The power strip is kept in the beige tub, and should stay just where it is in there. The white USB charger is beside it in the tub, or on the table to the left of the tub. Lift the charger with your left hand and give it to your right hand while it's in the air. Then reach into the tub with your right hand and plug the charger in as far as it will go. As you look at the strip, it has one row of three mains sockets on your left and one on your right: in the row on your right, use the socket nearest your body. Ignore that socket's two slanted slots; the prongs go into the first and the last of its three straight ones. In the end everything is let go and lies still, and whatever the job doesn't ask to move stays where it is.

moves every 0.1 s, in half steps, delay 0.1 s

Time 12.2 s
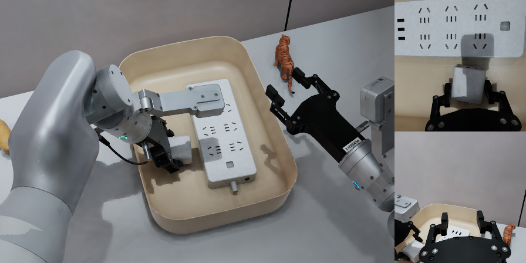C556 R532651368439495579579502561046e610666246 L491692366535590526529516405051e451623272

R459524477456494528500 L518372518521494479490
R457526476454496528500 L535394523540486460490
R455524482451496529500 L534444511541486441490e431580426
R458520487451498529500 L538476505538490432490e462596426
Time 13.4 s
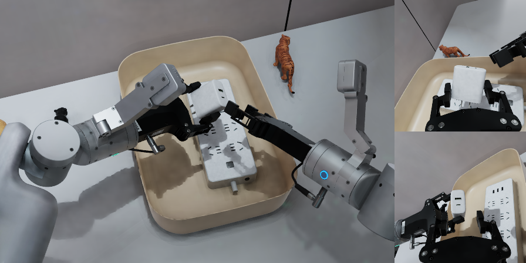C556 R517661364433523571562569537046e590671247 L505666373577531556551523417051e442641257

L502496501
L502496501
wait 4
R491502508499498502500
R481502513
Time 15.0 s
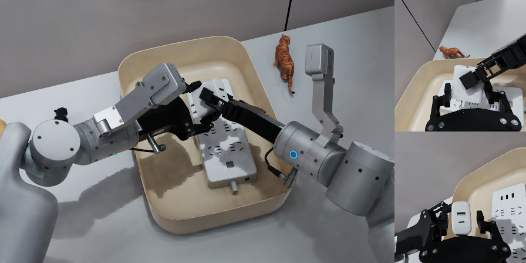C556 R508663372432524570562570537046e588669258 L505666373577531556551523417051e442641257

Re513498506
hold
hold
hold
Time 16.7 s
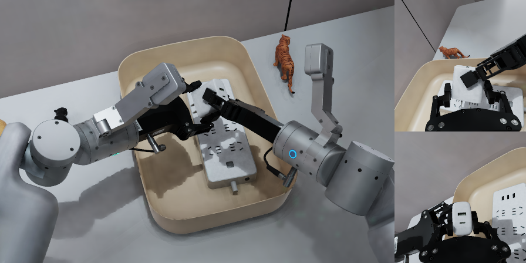C556 R507663372432523569561570537028e589669258 L505666373577530556551523417056e442641257

hold
hold
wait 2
R511504504501502496490 L485494489
R522508509500502492490 L470490480
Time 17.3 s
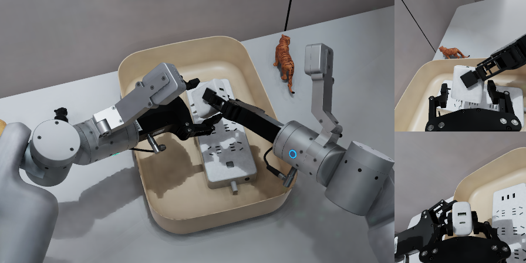C556 R508663372432523570562570537028e589669258 L505665372577530556551523417062e441641256

R529510502504510468490 L433492459
R528506496506518447490 L407496440500502500500
R512496483504516439490 L395510439502506499500
R505500478499514435490 L404518445504510499500
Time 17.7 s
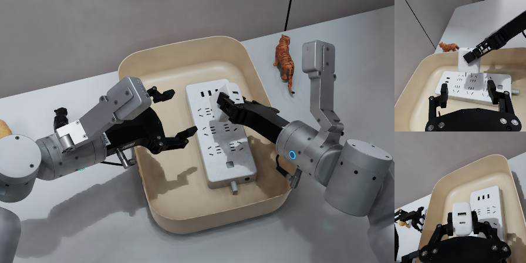C556 R514667373449540576582549530028e589668260 L493663364579529554549523416062e434642249

R499506477497510436490e461488545 L432522462502506499500
R499512477493508439490e461484547 L452516479500502500500
R500532481493504454490 L478510489
R495546484494500471490 L488504498
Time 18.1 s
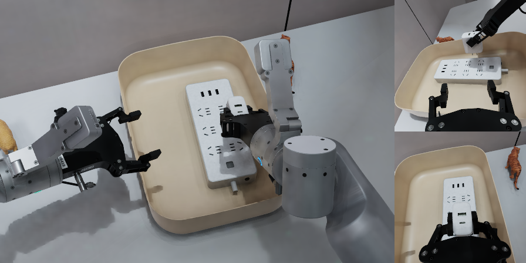C556 R516670368478560577597509521028e582666267 L482666357581527551546524414062e429642244

R501548490496500484490
R499534496e524496510
R502518499e524496511
R504504501
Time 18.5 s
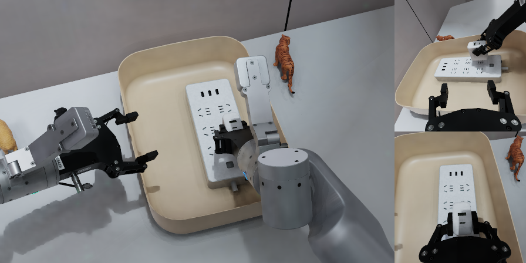C556 R516678366483563576598500521028e582666268 L481667357581528551546524414062e428642244

hold
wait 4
R500504500499500502490
R502510501501500504490
R502512499
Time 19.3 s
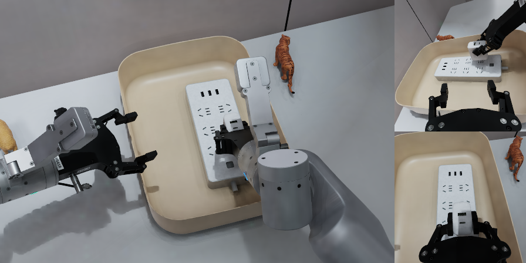C556 R516678367483563576598501521028e583666269 L481667357581528551546524414062e428642244

R504512499
R500508500
R502508501
R502508501e510496509
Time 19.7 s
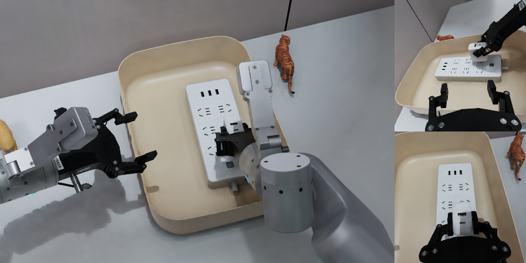C556 R516680367482563576598502521028e585666268 L481667357581528551546524414062e428642244

R502508501e512496510
R503508503
R500508500
R502506501
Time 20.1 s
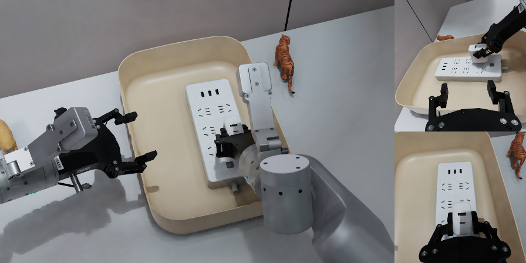C556 R516681367483563576598502521028e586665269 L481667357581528551546524414062e428642244

hold
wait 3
R500506500
R500510500502500499490
R501514498
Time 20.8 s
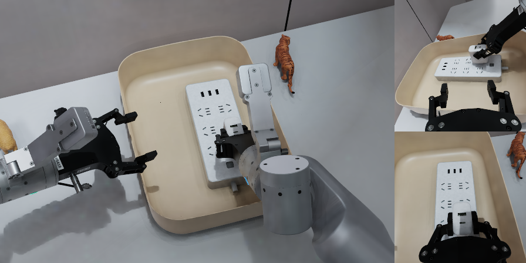C556 R516682367483562576598501521028e586665269 L481667357581528551546524414062e428642244

R501516498
R501514498
R501512498
R500504500
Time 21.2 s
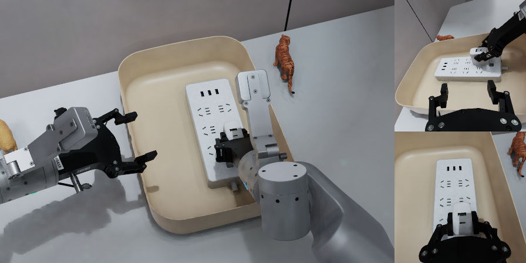C556 R516684367483562577598501521028e587666269 L481667357581528551546524414062e428642244

hold
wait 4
R501502498498500499521
R501502498498500499521
R500500500500502500519
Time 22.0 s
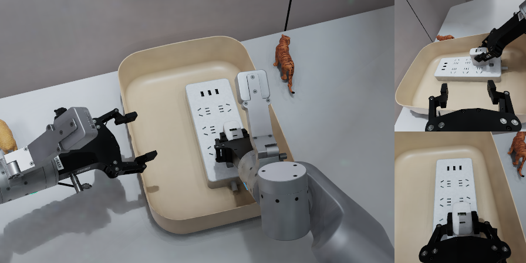C556 R516685367483562576598501521036e587666269 L481667357581528551546524414062e428642244

R499496502500502500505
hold
hold
hold
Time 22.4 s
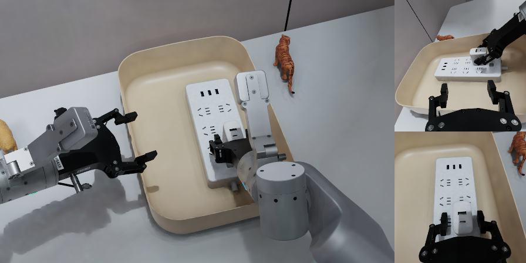C556 R516685367483563576598501521047e587666269 L481667357581528551546524414062e428642244

R502488494
R504476489
R504452474506498502500
R505434464510498503500
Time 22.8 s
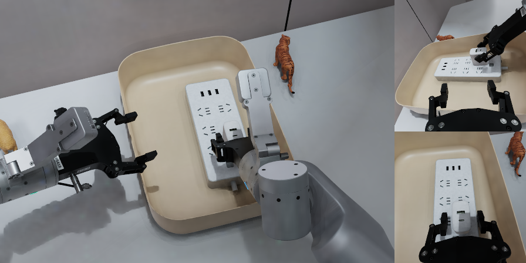C556 R517681365484562577598500521047e587666268 L481667357581528551546524414062e428642244

R505434462516498503500
R504440466520498504500
R504462474516498503500
R501476482510500503500e503506478
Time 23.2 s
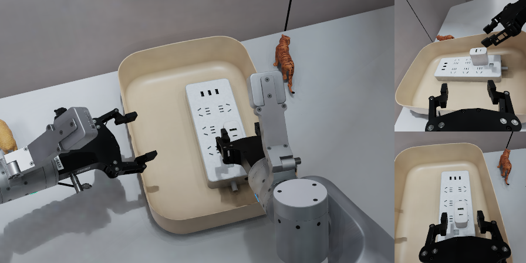C556 R518669359482553583598500521047e590667264 L481667357581528551546524414062e428642244

R499490491e493506483
R495498494
hold
hold
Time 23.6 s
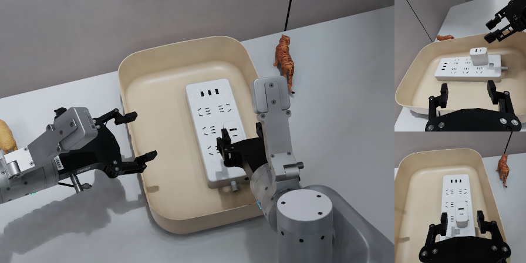C556 R518667357482550585598500521047e590668262 L481667357581528551546524414062e428642244

hold
hold
hold
hold
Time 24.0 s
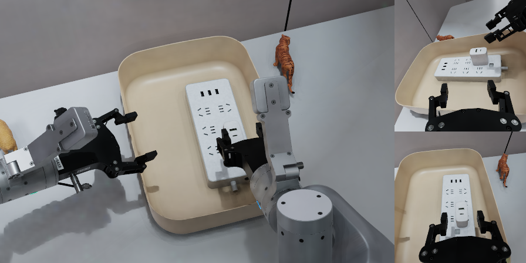C556 R518667357482550585598500521047e590668262 L481667357581528551546524414062e428642244

hold
hold
hold
hold
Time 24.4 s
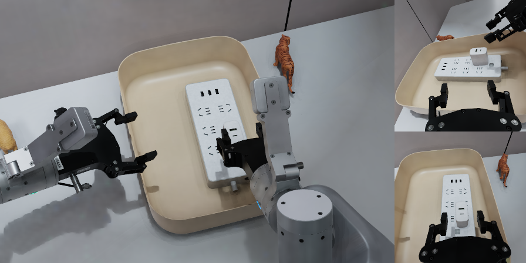C556 R518667357482550585598500521047e590668262 L481667357581528551546524414062e428642244

hold
hold
hold
hold
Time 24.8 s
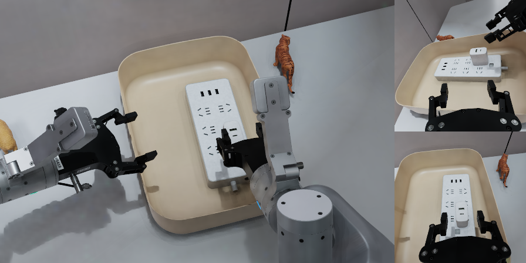C556 R518667357482550585598500521047e590668262 L481667357581528551546524414062e428642244

done
